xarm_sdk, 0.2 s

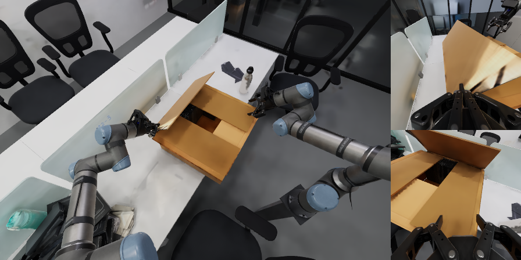R 566 -470 261, 52 43 -74, 75 -65 14, 87. L 714 39 275, 20 -74 -64, -96 -26 0, 0. Camera 172 115 1107, 43 -25 -87, -50 -87 0
right.set_servo_cartesian([566.5, -469.6, 261.0, 168.9, -41.3, 56.5])
right.set_gripper_position(846)
left.set_servo_cartesian([713.7, 38.9, 275.1, 179.9, -50.0, -74.6])
left.set_gripper_position(0)

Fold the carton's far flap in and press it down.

right.set_servo_cartesian([566.5, -469.4, 261.3, 168.9, -41.3, 56.5])
right.set_gripper_position(850)
left.set_servo_cartesian([693.9, 25.3, 268.6, 180.1, -46.6, -76.1])
